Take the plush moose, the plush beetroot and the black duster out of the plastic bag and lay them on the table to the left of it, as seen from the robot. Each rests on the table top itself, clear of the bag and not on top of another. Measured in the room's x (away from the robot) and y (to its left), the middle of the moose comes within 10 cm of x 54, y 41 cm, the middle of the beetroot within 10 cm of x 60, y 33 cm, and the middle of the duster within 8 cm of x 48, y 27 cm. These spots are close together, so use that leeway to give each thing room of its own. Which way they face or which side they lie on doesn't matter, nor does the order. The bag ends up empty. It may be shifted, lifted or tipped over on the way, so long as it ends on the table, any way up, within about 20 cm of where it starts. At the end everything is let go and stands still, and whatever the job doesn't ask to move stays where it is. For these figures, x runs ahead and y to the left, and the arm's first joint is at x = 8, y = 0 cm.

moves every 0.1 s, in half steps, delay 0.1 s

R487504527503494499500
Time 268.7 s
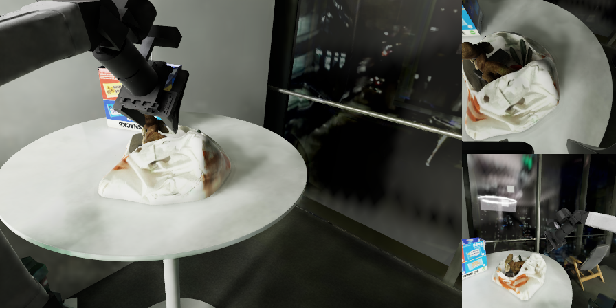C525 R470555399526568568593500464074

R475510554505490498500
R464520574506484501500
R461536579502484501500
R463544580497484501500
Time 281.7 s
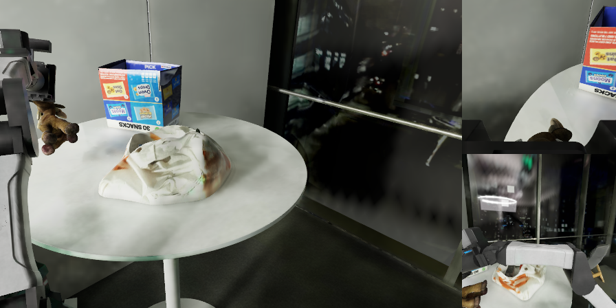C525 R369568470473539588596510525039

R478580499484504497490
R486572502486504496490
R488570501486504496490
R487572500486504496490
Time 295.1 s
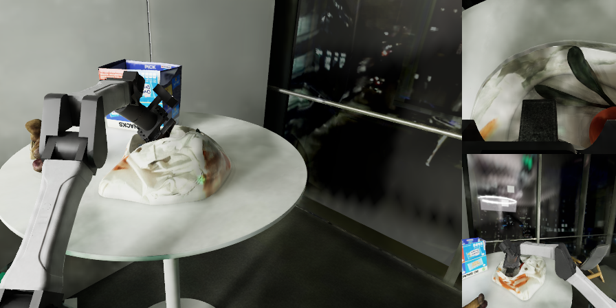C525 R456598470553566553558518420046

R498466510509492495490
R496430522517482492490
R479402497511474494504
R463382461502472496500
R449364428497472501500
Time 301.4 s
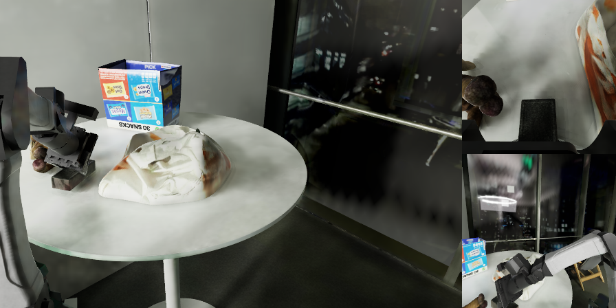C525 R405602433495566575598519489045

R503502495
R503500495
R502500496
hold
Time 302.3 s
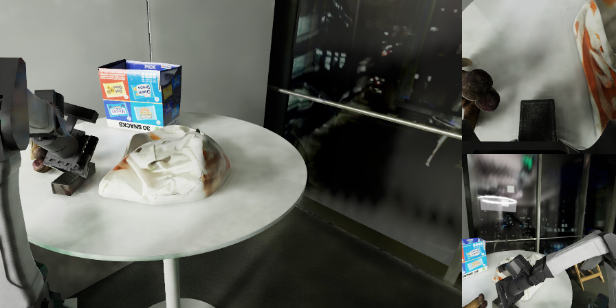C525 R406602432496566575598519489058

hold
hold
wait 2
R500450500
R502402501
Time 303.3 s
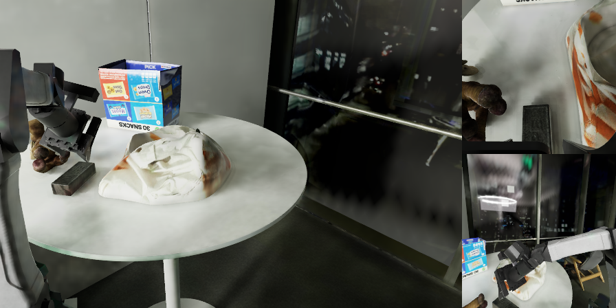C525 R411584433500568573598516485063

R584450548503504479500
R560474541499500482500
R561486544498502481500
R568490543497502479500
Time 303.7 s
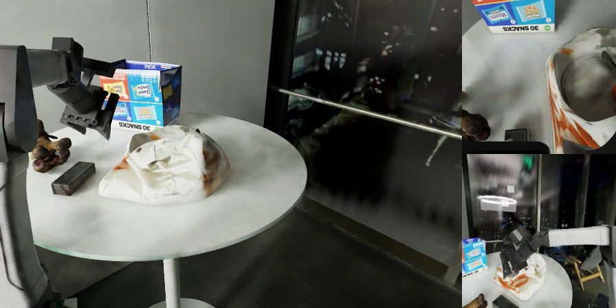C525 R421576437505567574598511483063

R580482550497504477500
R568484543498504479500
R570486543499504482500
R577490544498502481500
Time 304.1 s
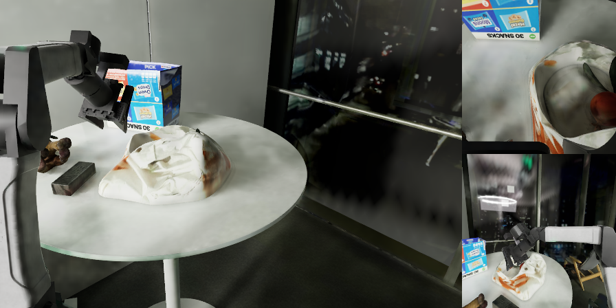C525 R433573442513567573598503480063

R584490548498502481500
R572496540496502485500
R570502539497500488492
R573504543498498490492
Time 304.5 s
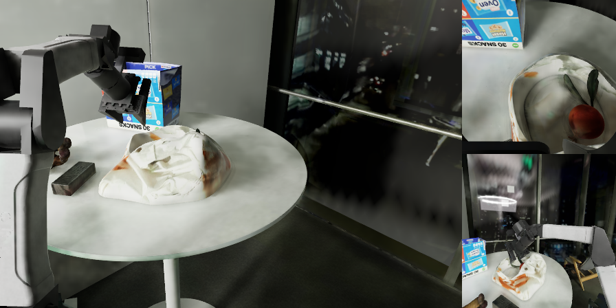C525 R445570447519566572597497477056

R578506545497496492500
R566510537496496494500
R557512535496494494492
R547512533497494497492
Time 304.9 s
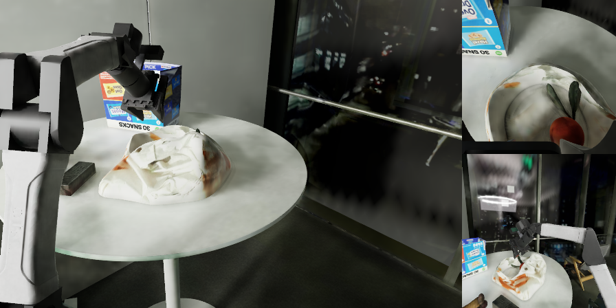C525 R455569451522566572597495475052

R540512532497492497500
R535514529497494497500
R534516527497494497500
R530516525
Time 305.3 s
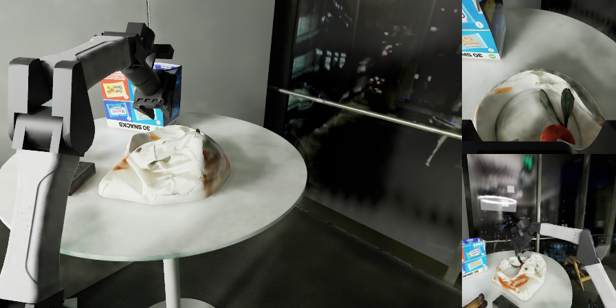C525 R461569454522566572597494476048

R525518523
R523518522
R523518522
R526516521
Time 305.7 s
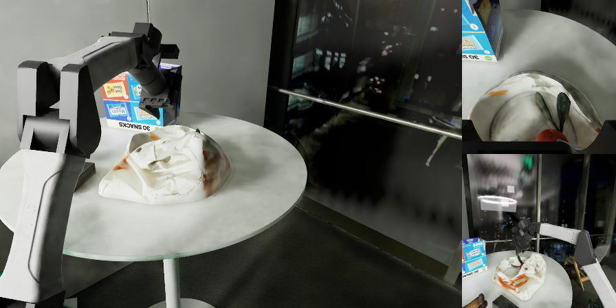C525 R464569455521566572597494477048

R522518519
R517518516
R512518517
R510518516
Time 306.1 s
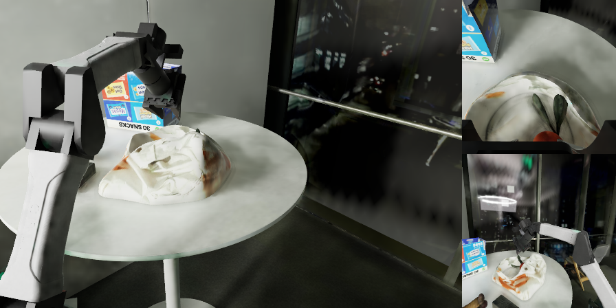C525 R465568455521566572597494477048

R510518516
R510520516
R508518510
R506512507
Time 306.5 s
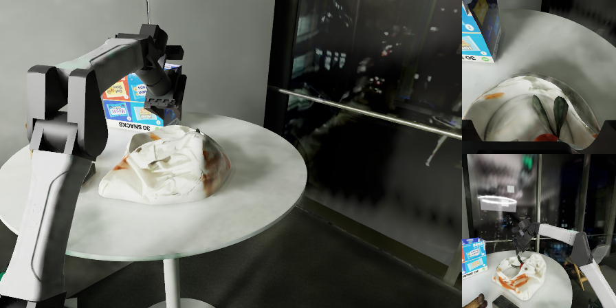C525 R466571457521567572597493478048

hold
R499494502
R500494500
hold
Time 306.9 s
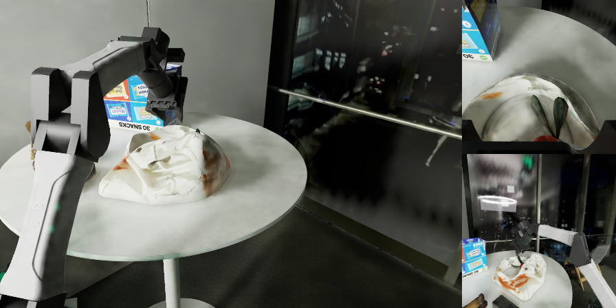C525 R467571457521567572597493479048

hold
R519504522515504496500
R537510544528508491500
R552526546531510490500
R555530534527512488500
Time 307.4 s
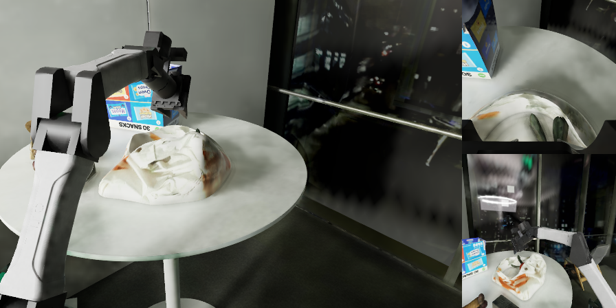C525 R470572466523555580597493476048

R554518531530512487500
R546516525527510488500
R535522514518510491500
R525538498505508494500
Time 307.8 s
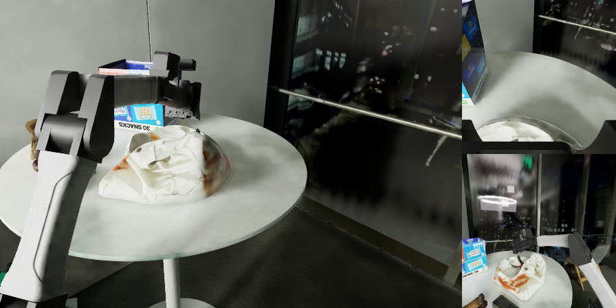C525 R478574475529536589596493471048

R515552491499506497500
R510562487494506499500
R509558486493506501500
R510550489494504499500
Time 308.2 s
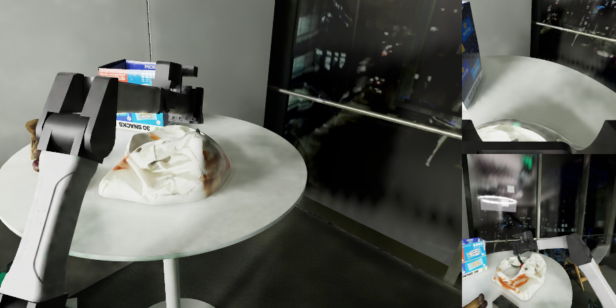C525 R480578476531532590595493470048

R510548489494504499500
R510552489494504499500
R508556488493504501500
R506558487493504501500
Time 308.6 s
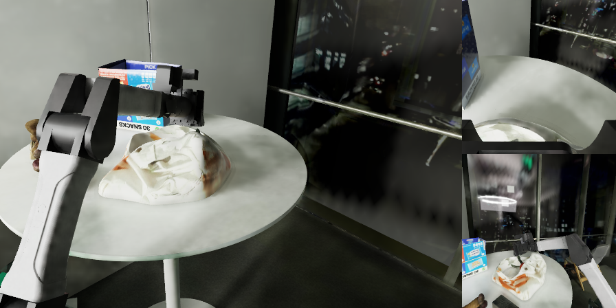C525 R481580476531531590595492469048

R505552489493504501500
R505548489491504500500
R505542489493504501500
R505542489493504501500
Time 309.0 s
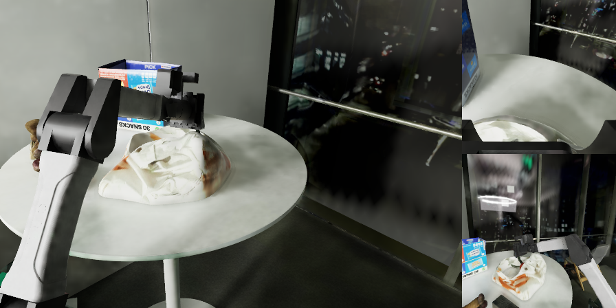C525 R481581476531531590595492469048

R505542489493504501500
R503542488491504500500
R504534491493504501500
R503520495
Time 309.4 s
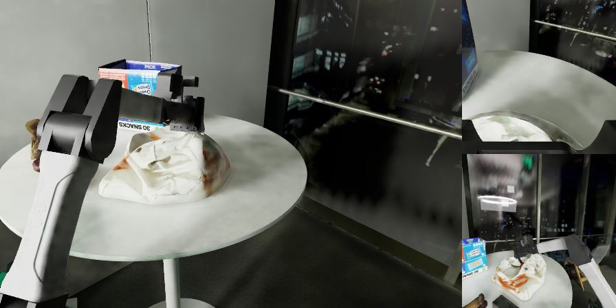C525 R481584475532533589595492469048

R502508496
hold
hold
hold
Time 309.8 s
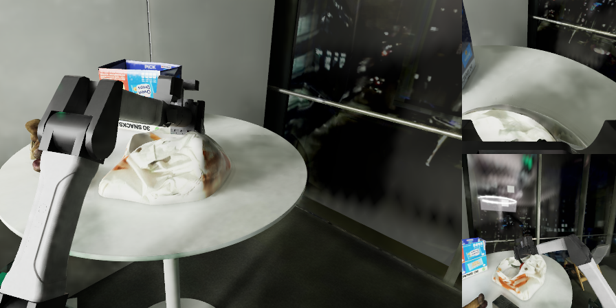C525 R482586474533534588594491468048

hold
R500498500500500500460
R500498500500500500460
R500498500500500500467
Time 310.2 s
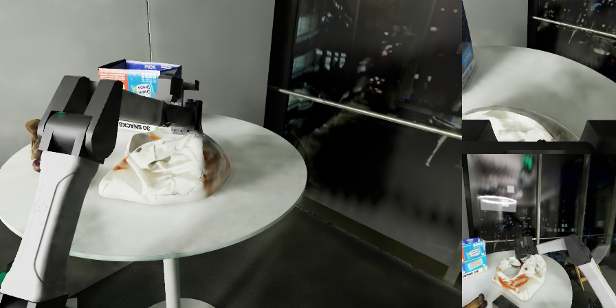C525 R482586474533534588594491468024

R499498502500500500485
R497498501500500500487
R499498502500500500488
R499498502500500500488
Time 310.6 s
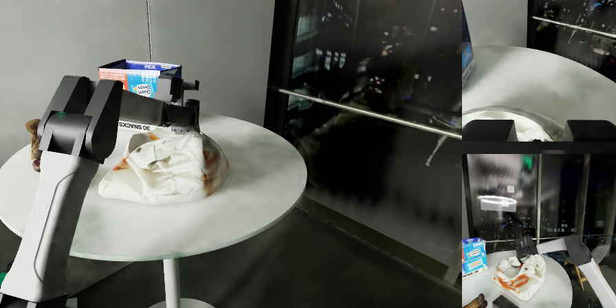C525 R482586474533534588594491468012

R501498503495500511490
R505496503489500519490
R509490509489500528490
R511488514492500532490
R496484498496498527490
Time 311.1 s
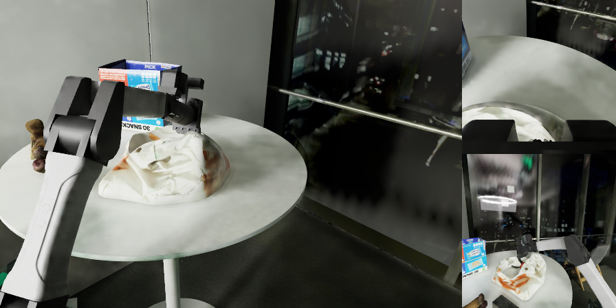C525 R483587473531545584594496467012

R480482482502498521490
R460474477508490510490
R445470470514484504490
R441462486521474497490
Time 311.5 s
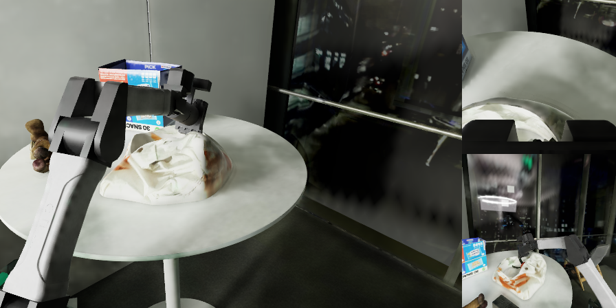C525 R483588471528548583594503466012

R436454506528466493490
R429442520532460488490
R423428524534458485490
R418398530537462482490
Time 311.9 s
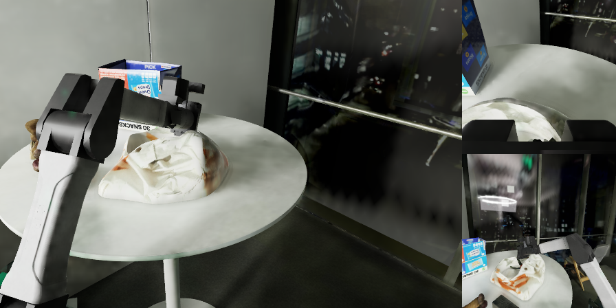C525 R478587473520535592597504477012

R416370534541468482490
R407350534534476483490
R427376519523482489490
R427352524523486489490
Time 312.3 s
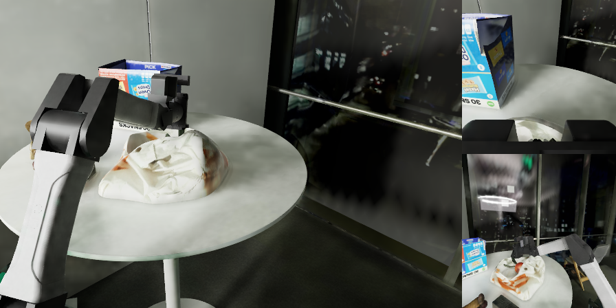C525 R468579479509521597600500491012

R453366516522492490490
R438354520517496492490
R416358520504498495490
R429372520509500495490
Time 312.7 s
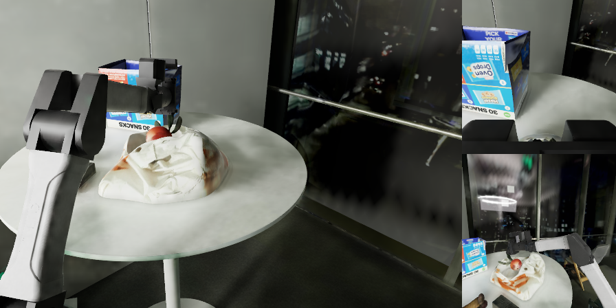C525 R459569482506522597600498495012

R455402517515500496490
R489458506508502497490
R505486503
R507484503
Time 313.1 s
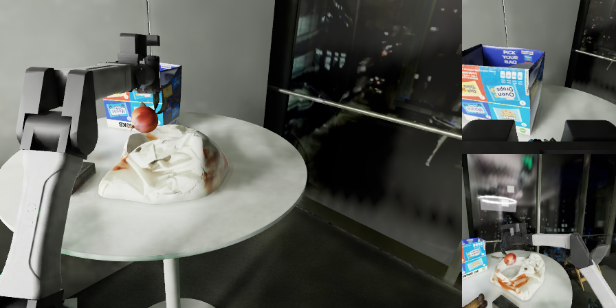C525 R450557484504518598600496497012

R505478503
R504474502
R503476499
R503484499
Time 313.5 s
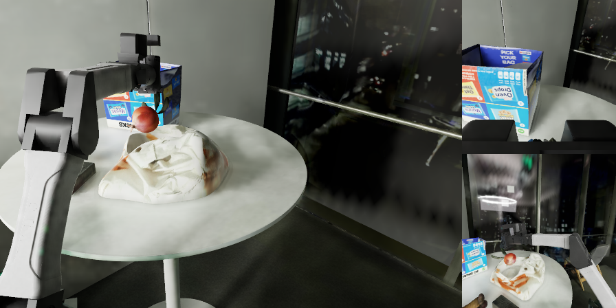C525 R450556484505518598600496496012

R501490498
R501490498
R498494499
R498496499
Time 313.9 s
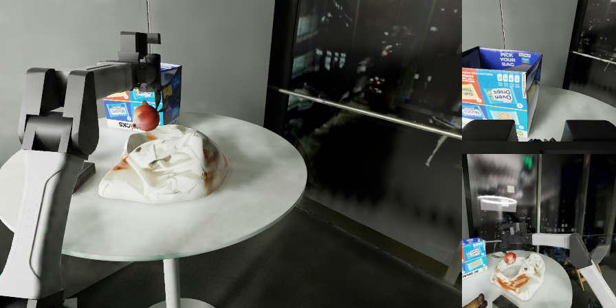C525 R451555485505517598600496495012

R498496499
R498496499
R498496499
R498496499
R498496499
R498496499
R498496499
R498496499
R498496499
R469498505503498499490
R440502514504496500490
R425504518504496500490
R403510524507492499490
R401518529504492500490
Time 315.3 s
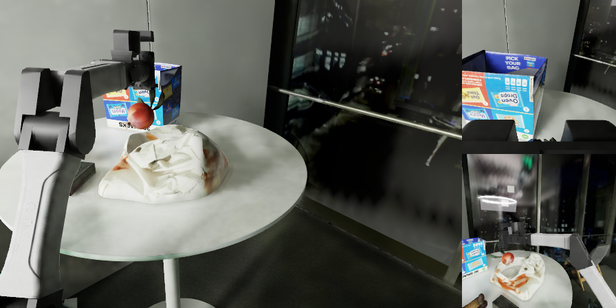C525 R444553486504514599600495497012

R412532528503496499490
R419544528498498499490
R419548528498498499490
R421544527
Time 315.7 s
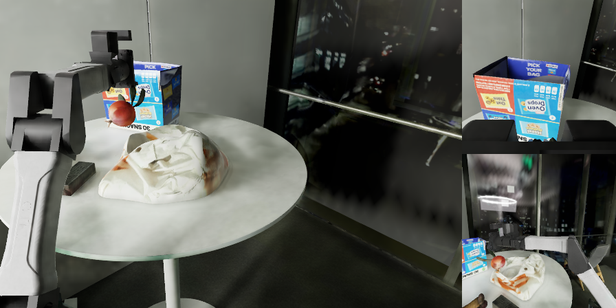C525 R429553489499510599600494501012

R427558526492500498490
R433572522487500499490
R442582520484500497490
R455600517479502497490
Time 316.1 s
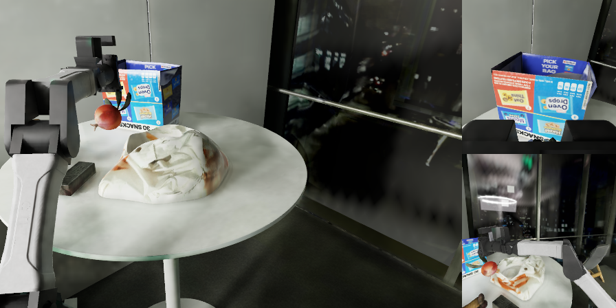C525 R417558492497512599600494504012

R465604513478502499490
R473600510478502499490
R481578509485502500490
R484564506488502501490
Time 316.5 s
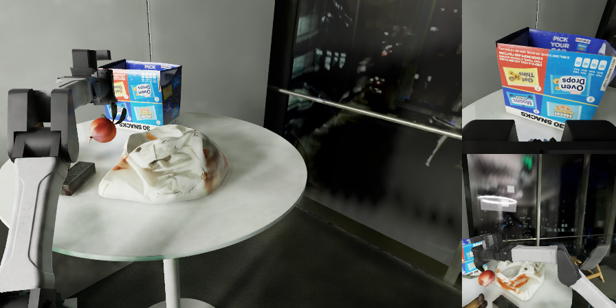C525 R413571493498523597600492504012

R485556504493502501490
R483554503493500501490
R484562501493500501490
R482570501490500502490
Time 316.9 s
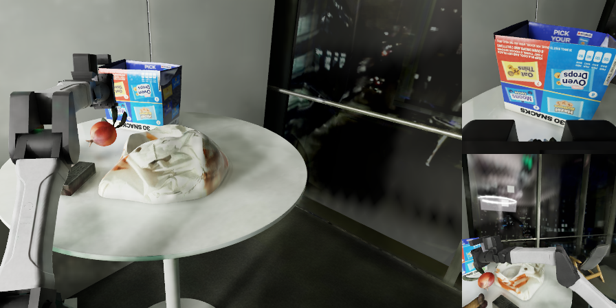C525 R413573494498523597600491504012

R483580499487500500490
R484586497485500500490
R484590497485500500490
R484594497484500501490
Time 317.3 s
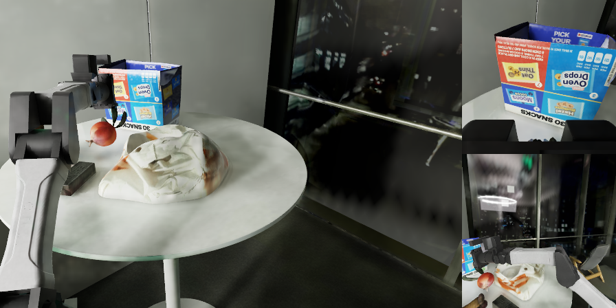C525 R413574494498523597600491504012

R486588498487500500490
R486580498487500500490
R486574498487500500490
R486570498487500500490
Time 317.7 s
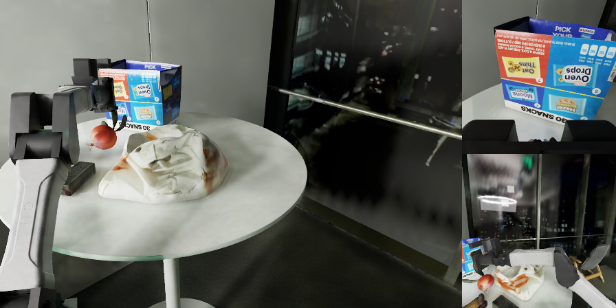C525 R412576494498523597600491504012

R484570497488500501490
R485566495488500501490
R486560496488500501490
R492542498493500501490
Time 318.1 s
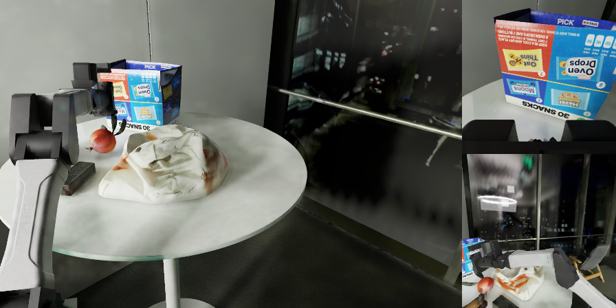C525 R411581494498526596600491504012

R498520499
hold
hold
hold
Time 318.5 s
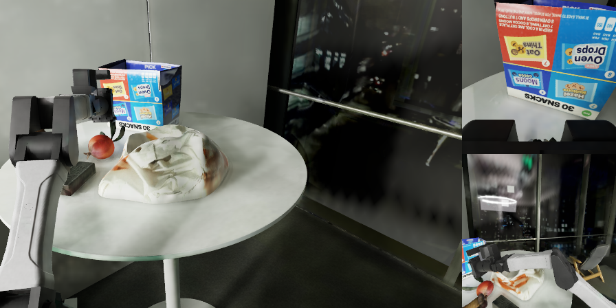C525 R410585494498528596600492504012

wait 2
R501496498
R501496498
R501496498
R501494498
R503494499
R503492499
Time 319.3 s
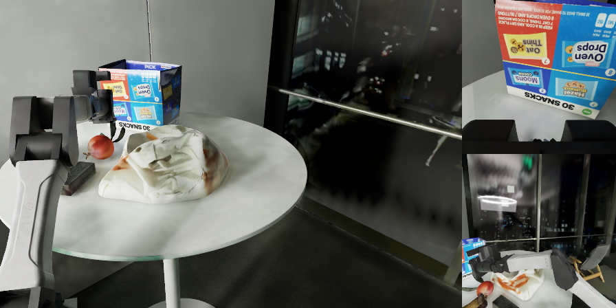C525 R410586494498529596600492504012

R503490499500500500535
R500490500500500500535
R500488500502500501529
R501484503504500502508
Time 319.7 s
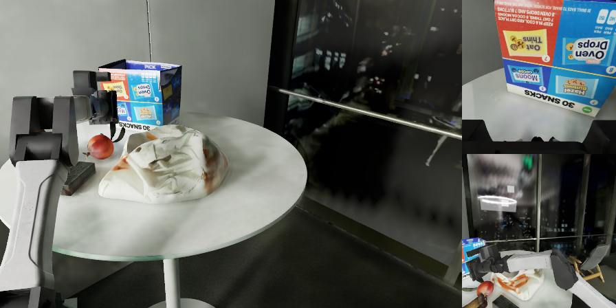C525 R410587493499530595600492504043

R501484503
R501484503
R501486503
R501486503
R502452468
R500418434
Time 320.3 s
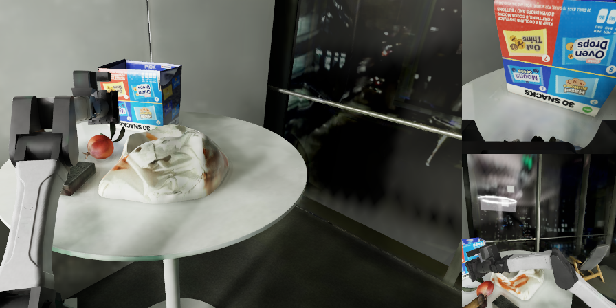C525 R411587493499531595600492504046

R502384406
R496354399509500500500
R492388428509500500500
R490446460
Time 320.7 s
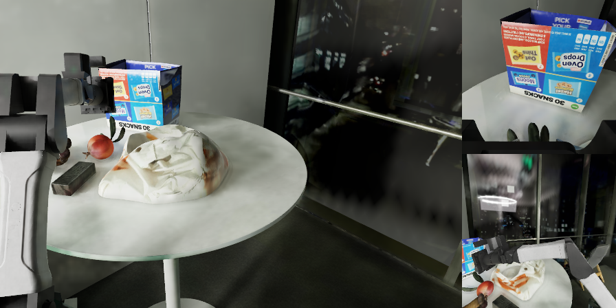C525 R412570480498528596600493504046

R494510484
R498550495488502497500
R497548497488502497500
R497542497490502498500
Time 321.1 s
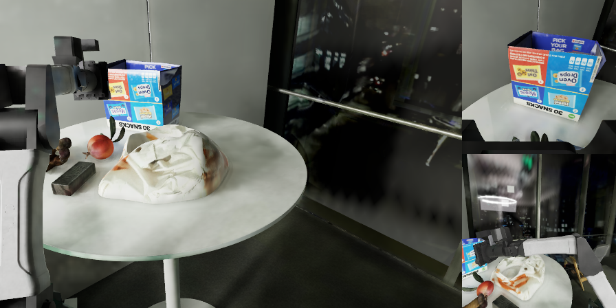C525 R411563477498525597600493504046

R496538498490500498500
R494530499492500498500
R495520502
R497516503
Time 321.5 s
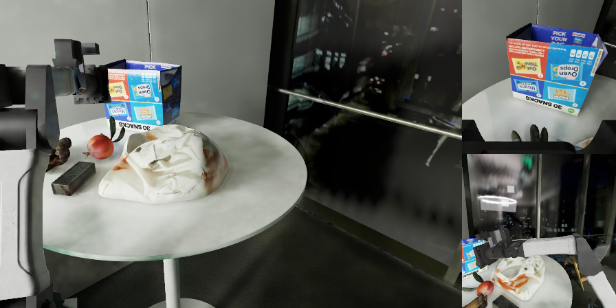C525 R411566477498528596600492504046

R498512504
R501508503
hold
hold
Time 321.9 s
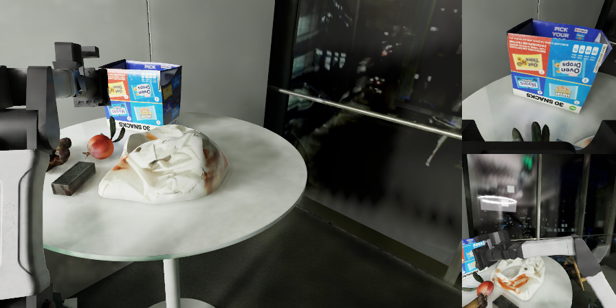C525 R411568477498529596600492504046

R500494500
R500494500
R500494500
R500494500
